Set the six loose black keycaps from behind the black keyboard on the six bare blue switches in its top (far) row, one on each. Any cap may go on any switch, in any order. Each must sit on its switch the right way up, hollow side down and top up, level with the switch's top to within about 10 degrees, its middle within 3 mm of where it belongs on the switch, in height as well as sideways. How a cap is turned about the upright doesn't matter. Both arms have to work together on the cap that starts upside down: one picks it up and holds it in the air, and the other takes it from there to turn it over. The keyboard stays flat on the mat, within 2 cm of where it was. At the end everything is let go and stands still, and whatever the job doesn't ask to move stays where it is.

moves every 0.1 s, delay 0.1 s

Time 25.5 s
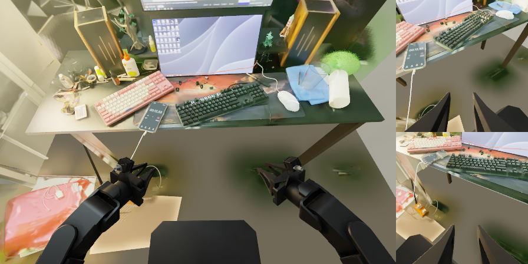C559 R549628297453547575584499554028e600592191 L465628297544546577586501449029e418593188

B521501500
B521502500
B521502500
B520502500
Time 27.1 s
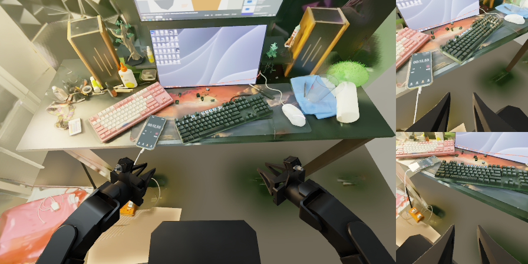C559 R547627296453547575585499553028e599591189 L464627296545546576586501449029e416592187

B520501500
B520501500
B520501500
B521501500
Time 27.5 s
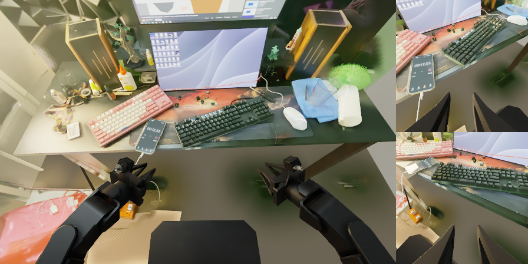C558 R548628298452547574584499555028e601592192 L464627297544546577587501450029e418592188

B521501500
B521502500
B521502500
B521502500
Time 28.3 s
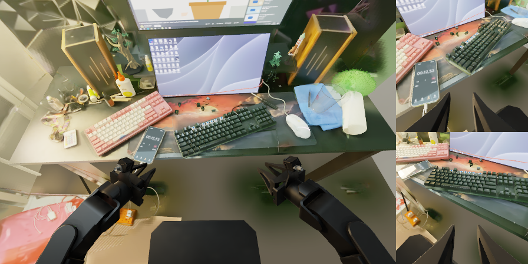C560 R542632296454547575585499553028e593595189 L459631297545546576586501448029e411596189

B521501500
B521502500
B521502500
B521502500
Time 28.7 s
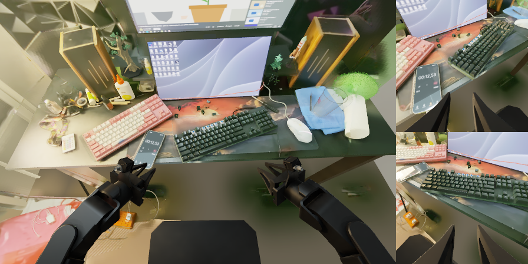C559 R548627297453547575584499554028e600591191 L464626297544546577586501449029e418591189

B520501500
B520501500
B520501500
B520501500
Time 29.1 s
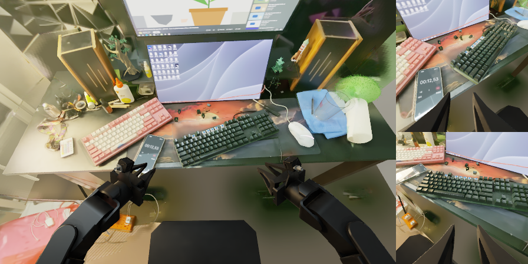C559 R548628296453547574584499554028e600592190 L464628296544546577586501450029e418592187

B521501500
B521502500
B521502500
B521502500
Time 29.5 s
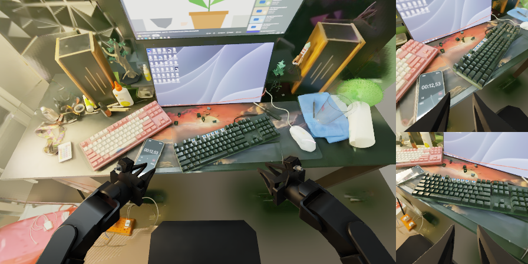C559 R549626297453547575585499553028e600590190 L466626297545546576586501449029e418591189

B521501500
B520501500
B520501500
B520501500
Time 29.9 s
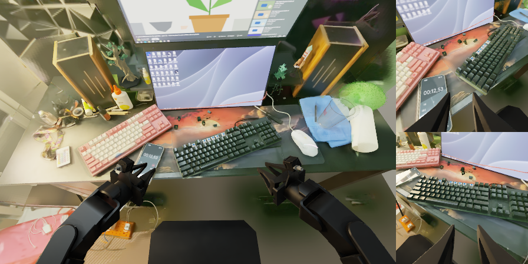C560 R548630291454547575585499552028e598594184 L464629292546546576585501448029e415594184

B521501500
B521502500
B521502500
B521502500
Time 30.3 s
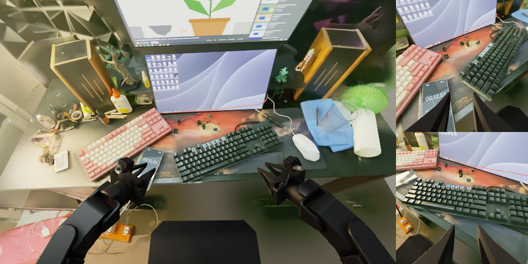C559 R542628292453547575584499554028e594592186 L459628291544546577586501450029e412593183

B521501499
B520501500
B520501500
B520501500
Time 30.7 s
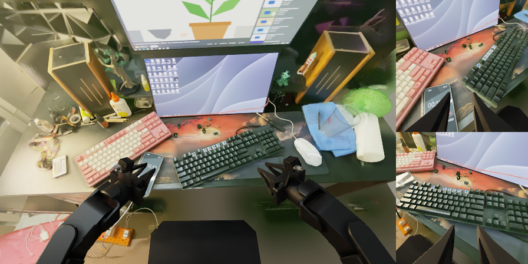C559 R546627296454547575585499552028e596591189 L463627297546546576585501448029e414592189

B520501500
B521501500
B521502500
B521502500
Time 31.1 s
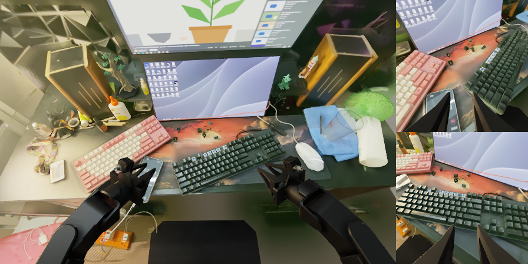C559 R551625296452547574584499554028e604589191 L467625296544546577587501450029e421590186

B521502500
B521502500
B521501500
B520501500
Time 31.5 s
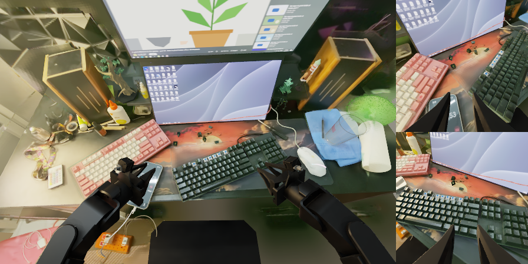C559 R543629298453547575584499554028e595593191 L460629298544546577586501449029e413594189

B520501500
B520501500
B520501500
B521501500
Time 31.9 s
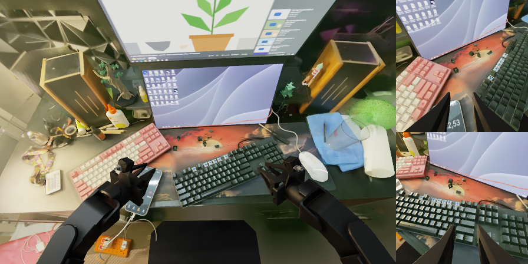C559 R547626298454547575585499553028e598590192 L464626299545546576586501448029e416591191

B521502500
B521502500
B521502500
B521501500
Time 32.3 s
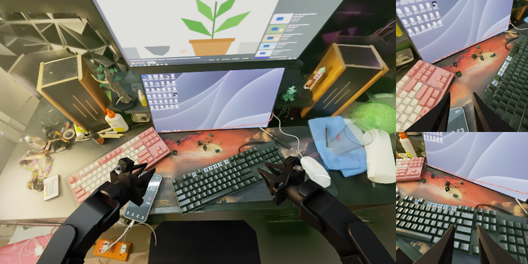C559 R549628297453547574584499554028e601592191 L465628296544546577586501450029e419592187

B520501500
B520501500
B515501500
B511501500
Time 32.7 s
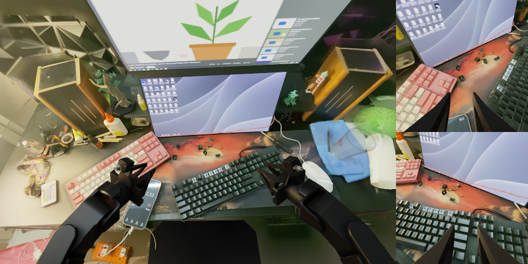C560 R544631293453547575584499554028e596595187 L460630293544546577586501449029e413595184

B506501500
hold
hold
hold
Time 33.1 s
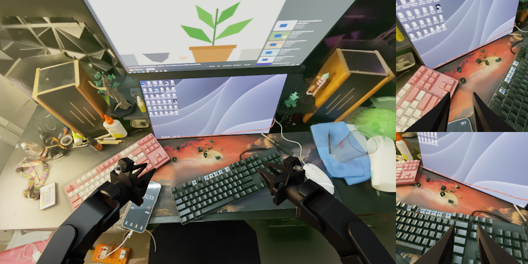C560 R544631293453547575584499554028e596595187 L460630293544546577586501449029e413595185

hold
L503503503499503501500
L507506507498506502500
L514511516496512505500
L518517523494515507500
L519520526494516508500
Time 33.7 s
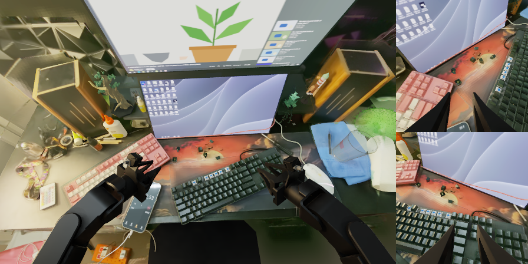C560 R544631293453547575584499554028e596595187 L465632296551552568579503439029e411597192

L520521525494516508500
L520522524493516508500
L519522524493516508500
L518523525493516509500
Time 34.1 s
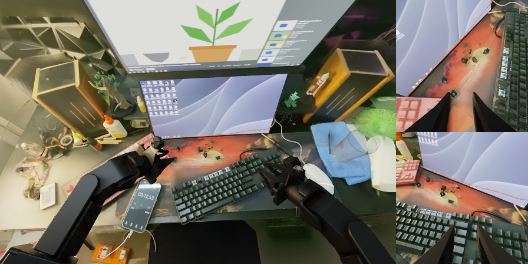C560 R544631293453547575584499554028e596595187 L475638306560563550561506421029e409600215

L518524525493516509500
L520523525493516508500
L522522525492516508500
L527521522493514506500
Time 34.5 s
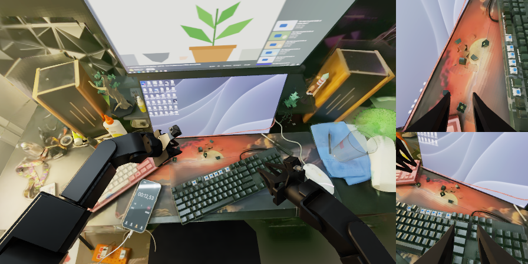C560 R544631293453547575584499554028e596595187 L480645315560575530538506408029e410599238

L526520518494511504500
L518519510495507504500
L513519505496503502500
L513517502497502500500
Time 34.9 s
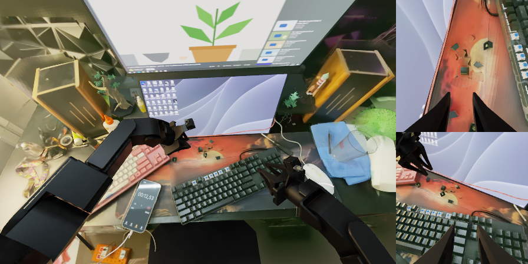C560 R544631293453547575584499554028e596595187 L487650322558579517525503403029e416597254

L513516500
L513512501
L512510501
L510507501
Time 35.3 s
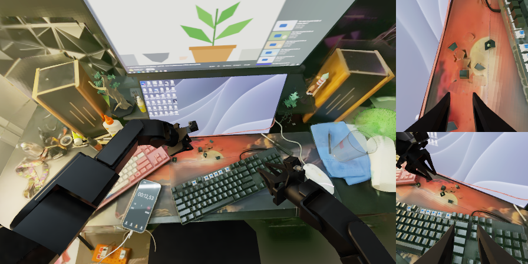C560 R544631293453547575584499554028e596595187 L490655323558580515523501403029e418597257

L510507501
L511507501
L512508500
L512507500
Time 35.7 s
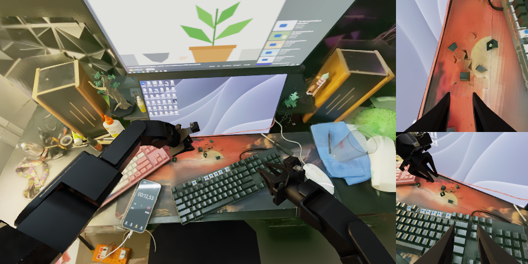C560 R544631293453547575584499554028e596595187 L491657323558580515523501403029e420597258

L509505500
L508503500
L507502500
L507502500
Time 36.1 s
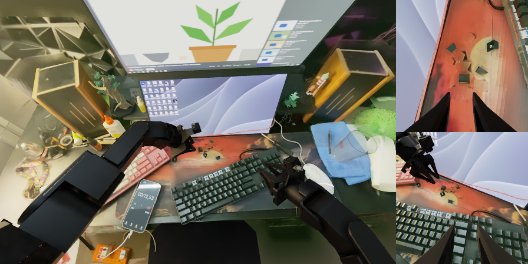C560 R544631293453547575584499554028e596595187 L492658323559580514523501403029e421597259

L507502500
L507501500
L506500500
L503501500
hold
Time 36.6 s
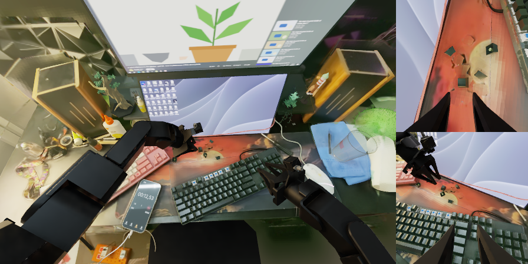C560 R544631293453547575584499554028e596595187 L493659323559580514523500403029e422598259

hold
hold
hold
L503502500500501501500
L504504500
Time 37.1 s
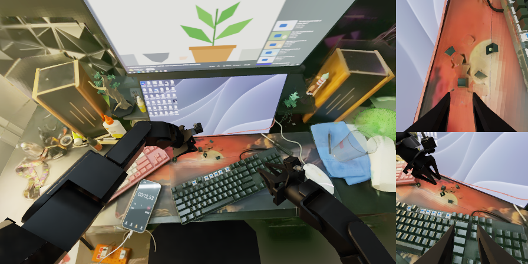C560 R544631293453547575584499554028e596595187 L494659323559580514523500403029e422598260

L507504500
L506505500
L503504499500500500500
L502505500
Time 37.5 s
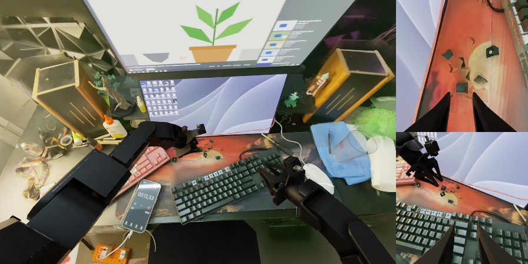C560 R544631293453547575584499554028e596595187 L496661323558580513522500402029e424598261

L503506501
L505507500
L505505500
L504505500
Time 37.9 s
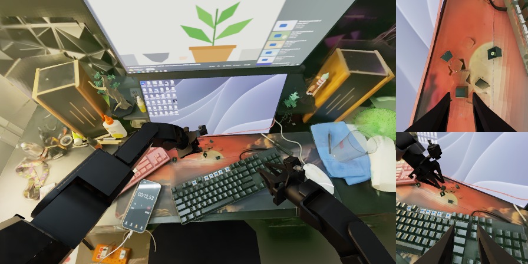C560 R544631293453547575584499554028e596595187 L497663323558580514522501402029e425598262

L503506501
L502505501
L501503500
hold
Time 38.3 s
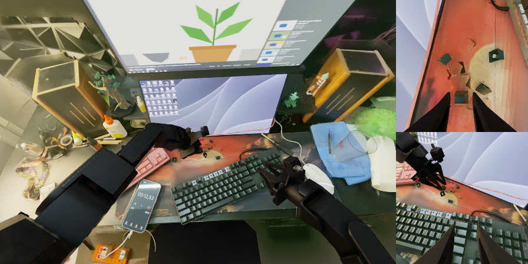C560 R544631293453547575584499554028e596595187 L499664324558580514522501402029e427598262

hold
hold
L500501500501500501483
L500501500501500501483
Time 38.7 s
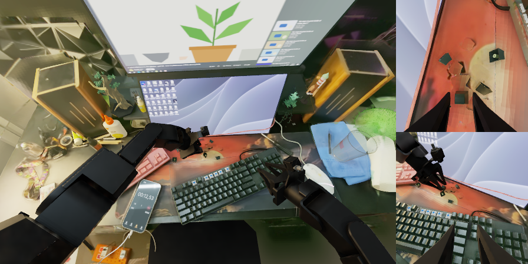C560 R544631293453547575584499554028e596595187 L499665324558580514522501402025e427598263

L501500499500501500491
hold
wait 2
R500501502499498499500 L499494500
R501502503498495498500 L498489500
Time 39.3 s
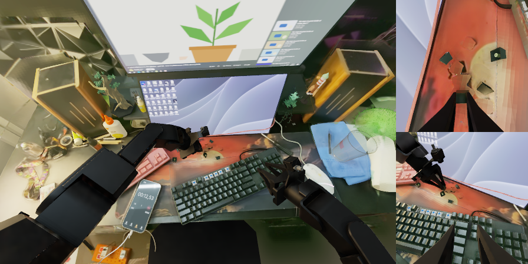C560 R544631293453547574584499554028e597594187 L498665324557581514522501402014e427598262

R503504505496490495500 L499480490501498499500
R505504512495487493500 L501471483502496499500
R506504514496488493500 L504476471503496498500
R506506511496490494500 L501482469503495499500
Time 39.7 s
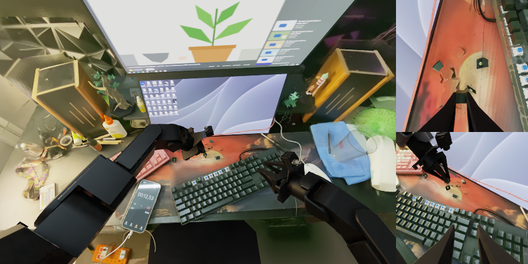C560 R544631294446554564575498566028e603593194 L502658318556581515524501403014e427601256

R503507507495490495500 L501482468503495499500
R503505507497494496500 L499486481503497499500
R504504509498494496500 L500486481503497499500
R502506506496492496500 L499486478502494501500
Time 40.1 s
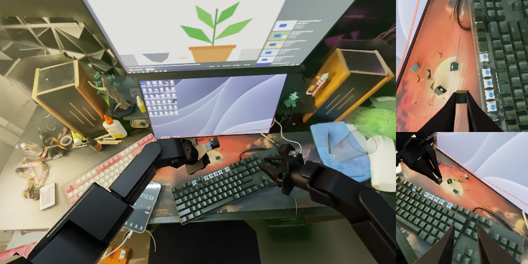C560 R545632296442561554566497575028e609592203 L505653307556581519529503404014e426606242

R506505509496492495500 L503485469502495499500
R506503509498495496500 L503490475502498498500
R505506508496492495500 L502494484502498500500
R503508507494488494500 L503496488502496501500
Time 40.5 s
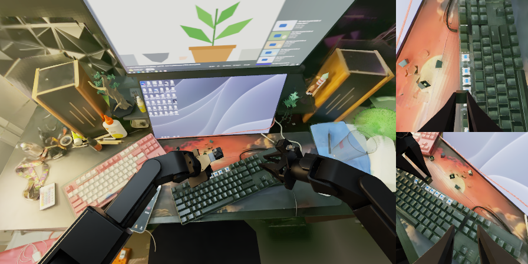C560 R545634297440567544557497582028e612590211 L506650298554581523534504406014e426608231

R507504513497492495500 L506497487
R507504511498494496500 L507503490
R504507504496493496500 L503506500
R505505506496494496500 L502508501
